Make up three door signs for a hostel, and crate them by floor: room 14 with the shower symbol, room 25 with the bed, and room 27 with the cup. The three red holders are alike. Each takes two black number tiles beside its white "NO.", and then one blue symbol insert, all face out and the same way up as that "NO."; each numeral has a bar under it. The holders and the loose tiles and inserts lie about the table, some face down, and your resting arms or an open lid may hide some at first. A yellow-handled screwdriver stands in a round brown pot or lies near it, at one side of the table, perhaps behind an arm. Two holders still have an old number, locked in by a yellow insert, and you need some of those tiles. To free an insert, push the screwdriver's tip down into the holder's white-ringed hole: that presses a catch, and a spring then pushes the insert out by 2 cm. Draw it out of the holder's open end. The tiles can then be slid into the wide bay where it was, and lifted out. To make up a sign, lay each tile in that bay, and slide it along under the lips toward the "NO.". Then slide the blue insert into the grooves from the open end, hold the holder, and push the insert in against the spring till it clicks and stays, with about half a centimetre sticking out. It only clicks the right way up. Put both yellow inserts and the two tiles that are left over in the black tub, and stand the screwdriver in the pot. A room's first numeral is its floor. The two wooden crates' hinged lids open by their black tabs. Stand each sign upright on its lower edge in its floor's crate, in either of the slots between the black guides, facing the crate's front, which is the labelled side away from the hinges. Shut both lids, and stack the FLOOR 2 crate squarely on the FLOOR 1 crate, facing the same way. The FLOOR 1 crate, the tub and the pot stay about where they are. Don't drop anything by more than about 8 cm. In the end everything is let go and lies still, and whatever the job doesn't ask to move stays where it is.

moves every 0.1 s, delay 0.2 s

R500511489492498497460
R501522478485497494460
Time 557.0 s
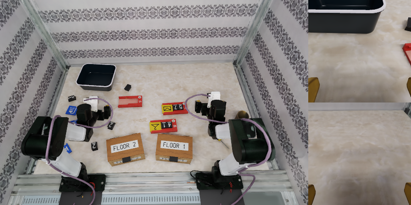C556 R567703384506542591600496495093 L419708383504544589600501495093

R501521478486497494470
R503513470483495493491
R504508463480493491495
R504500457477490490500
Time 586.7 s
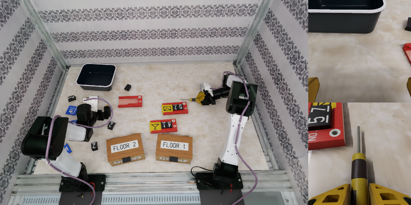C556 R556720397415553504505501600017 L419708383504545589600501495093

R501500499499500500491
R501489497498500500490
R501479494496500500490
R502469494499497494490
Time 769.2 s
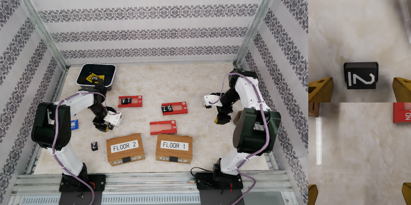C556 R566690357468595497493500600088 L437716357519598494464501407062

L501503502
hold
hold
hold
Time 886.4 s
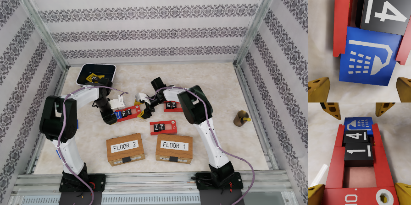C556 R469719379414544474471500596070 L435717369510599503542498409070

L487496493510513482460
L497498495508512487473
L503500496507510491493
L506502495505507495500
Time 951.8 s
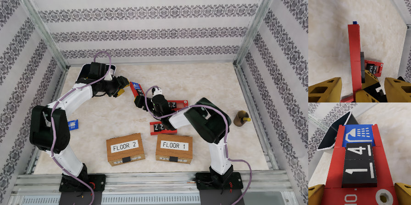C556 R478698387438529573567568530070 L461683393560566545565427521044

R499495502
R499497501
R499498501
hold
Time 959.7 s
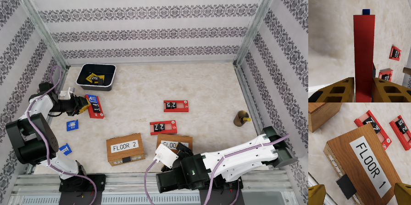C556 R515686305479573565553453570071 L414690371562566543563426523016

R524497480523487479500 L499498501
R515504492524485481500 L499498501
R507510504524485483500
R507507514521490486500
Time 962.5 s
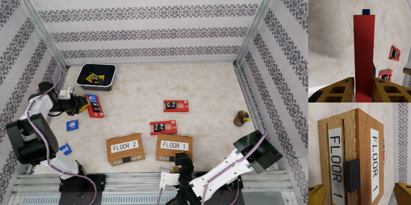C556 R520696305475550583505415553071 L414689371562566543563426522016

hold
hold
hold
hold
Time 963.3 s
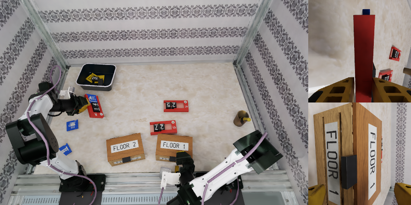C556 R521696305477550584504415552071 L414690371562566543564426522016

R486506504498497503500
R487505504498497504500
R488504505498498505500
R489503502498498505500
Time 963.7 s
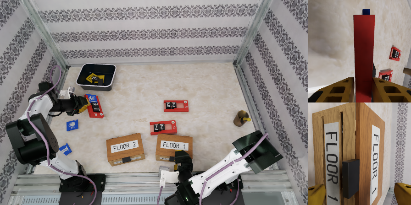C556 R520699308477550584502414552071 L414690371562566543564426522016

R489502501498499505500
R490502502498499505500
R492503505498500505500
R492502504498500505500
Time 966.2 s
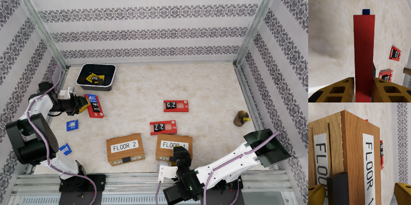C556 R517695311473550582508416554071 L414690371562566543564426522016

R503471507499500496500
R504473511498500496500
R504475514498500496500
R504474522497499496500
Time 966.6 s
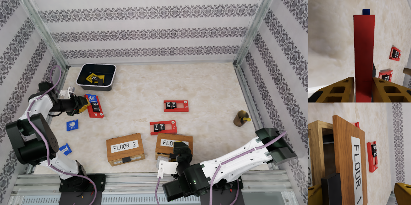C556 R517687313473550582510417554071 L414690371562566543564426522016

R503474526496498496500
R499474530495496498500
R492474530494494500500
R488475531494492502500
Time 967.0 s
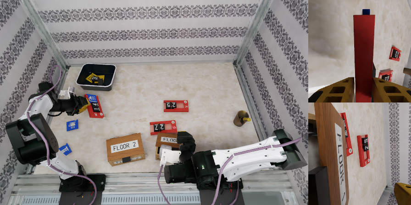C556 R522681322479552583509417554071 L414690371562566543564426522016

R484476531494491503500
R480479520496489504500
R478480518497489506500
R477482516497489507500
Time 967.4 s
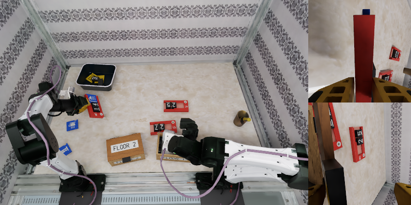C556 R526678333485557581508420559071 L414690371562566543564426522016

R479482519497491509500
R479481518498492510500
R477482511500491509500
R477483510500492509500
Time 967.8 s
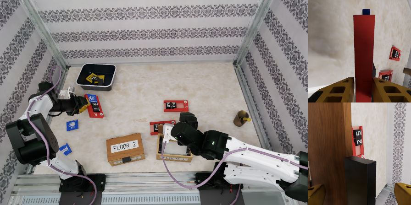C556 R526677340484561577505422563071 L414690371562566543564426522016

R477484510500492509500
R478484512500494510500
R479484512500494510500
R479484511500494510500
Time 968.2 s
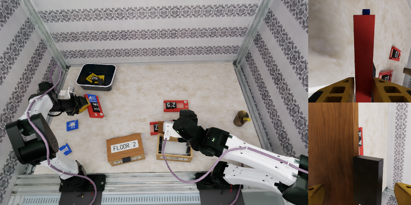C556 R526678342483562576504423564071 L414690371562566543564426522016

R479484512501494510500
R478484509501494509500
R478483507501494509500
R478482505502494509500
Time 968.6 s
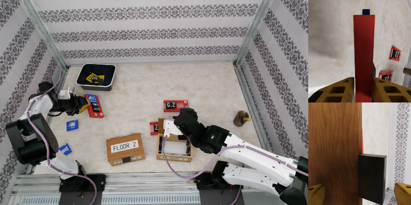C556 R526678344483563575504424565071 L414690371562566543564426522016

R479482505502494510500
R479481505502495510500
R479481505502495510500
R482483504501495509500
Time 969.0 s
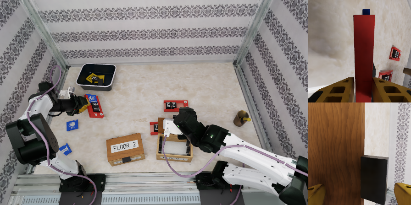C556 R526678345481563575504424565071 L414690371562566543564426522016

R487490502501496507500
R493496500500498503500
R497500499
hold
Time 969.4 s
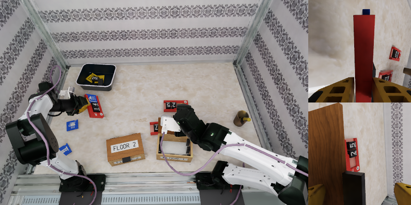C556 R521674346474560575508423564071 L414690371562566543564426522016

hold
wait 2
R509501487496501497500 L504501511501495505490
R517502474493502495500 L507501522502490509490
R517503475493502495500 L506501521503491509490
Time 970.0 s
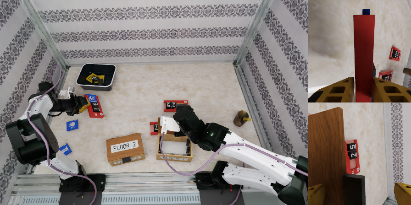C556 R521674346473561575507424564071 L414690371561566543563426523016

R517493475491502498500 L516501525506490508490
R515483477488503500500 L521502526508487508490
R509473473486501503500 L529501531510486509490
R500475486484499505522 L534495533514486506490
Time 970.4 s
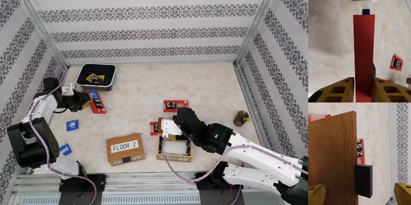C556 R522669340472565571507428569071 L419689377551570550567431527016

R494486500482499505522 L532491535518485503490
R490492512481500505512 L531490534520484501490
R489500510483499503500 L523489530518486500490
R487498512483499504500 L523485529520486498490
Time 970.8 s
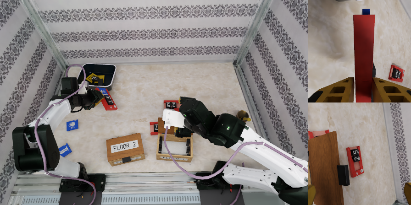C556 R520657340465567566516435574092 L431689381545568557568432527016

R488495515483500505500 L524482528521487495490
R488490524483503506500 L530483526522488493490
R490497517485502504500 L525482524520490494490
R489504516483502505500 L523481524520489492490
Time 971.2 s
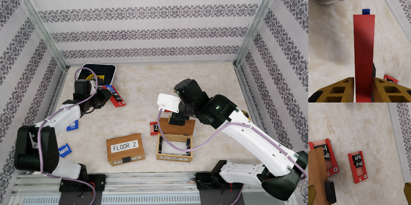C556 R514651351463573557522448582092 L442690385542561567564427526016

R488507518482503506500 L522484524520489490490
R486506527480505507500 L526489522519490489490
R489509518483504505500 L520493518516491491490
R488515516482504506500 L519491518516491489490
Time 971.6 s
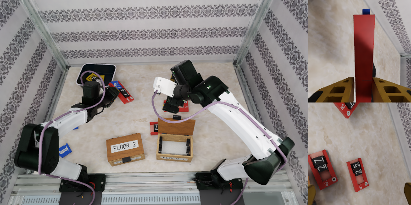C556 R509649362460576550529459586092 L452687388543549576557420520016

R488520515481504507500 L519488518517491487490
R486520523480506509500 L523489518518491485490
R485529525479507509500 L525496514515493486490
R485535522478506509500 L523499512513493486490
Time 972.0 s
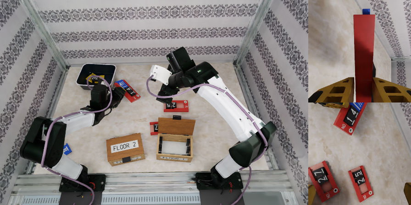C556 R504651371456578544537471589092 L459689391545540580548414516016

R486534517479506509500 L519498510512494487490
R487535516479506510500 L514498509511494490490
R486536516479507511500 L511498507510495492490
R487534515481506511500 L508497506509495494490
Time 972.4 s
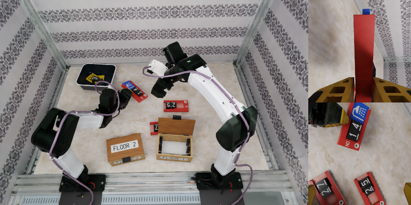C556 R501660379453582534544488589092 L466693392547535581541410515016

R485536516481507512500 L504495505509495495490
R484537516481507512500 L501493505509495496490
R484533515483507511500 L499491505509495497490
R483532511484506510500 L499493504508495498490
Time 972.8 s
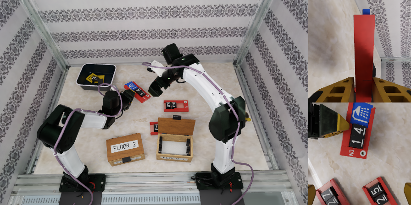C556 R498670385448582524550507586092 L469695393548533582537408515016

R484529506486505508500 L499494503508496498490
R484525503488503507500 L499494503508496498490
R486523501490502505500 L499493503507497498490
R488521500491502504500 L499490504507497498490
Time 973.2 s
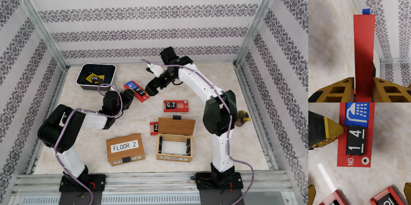C556 R493680390443581517555522580092 L468695393546531583537408514016

R490518498492501502500 L500485505507498497490
R492517497494500501500 L501485504507499497490
R492517495494499501500 L502489502505500497490
R492518494495499500500 L501494501503500498490
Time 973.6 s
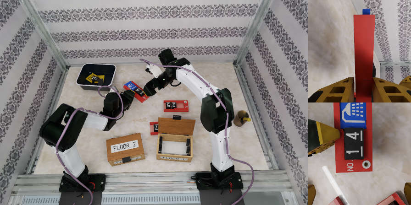C556 R492684391442580516557526578092 L468695393544529585537408512016

R491520492494498500500
R491523491494498499500
R492523490493498499500 L501502499
R495521490493498499500 L500502499
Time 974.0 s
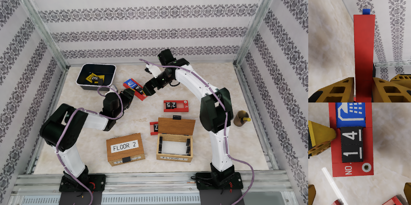C556 R490684392442580516557525579092 L468692394544524586534406509016

R496519490493499499500 L500502499
R497518490493499499500
R497518490493499499500
R497518489493499499500
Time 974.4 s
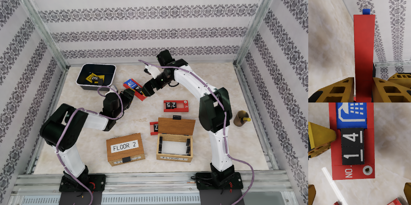C556 R489685393441579516556525579092 L468693394545524586534407509016

R498517490494499499500
R499514491495499499500
R500508494497499499500
R500503497
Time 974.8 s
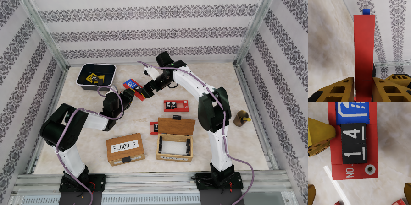C556 R489689391442581512556528578092 L468693394545524586534407509016

R501500498
R501500498
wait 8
R495504500
R490508502499499499500
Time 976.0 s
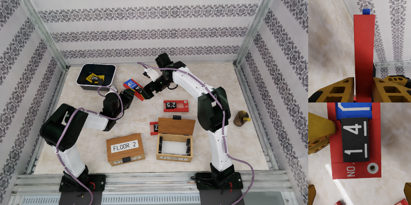C556 R489690390442581511556529578092 L468693394545524586534407509016

R485511504
R484513507
R486507509501500500500
R489499512503500501500
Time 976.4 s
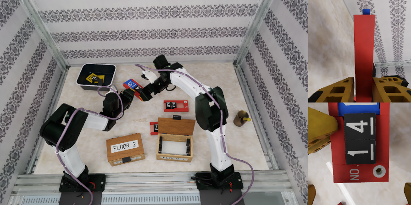C556 R486694389443582508554530578092 L468693394545525586534407509016

R491494513504501501500
R492495512504501501500
R492498510503501501500
R492501509503501501500
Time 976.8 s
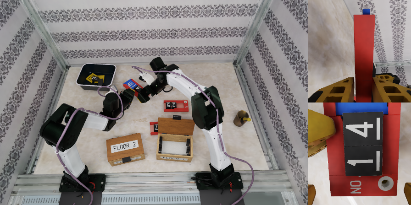C556 R483697389443582506554531578092 L468693394545525586535407509016

R492502510503501501500
R493499511504501501500
R494497512504502501500
R495495513505502502500
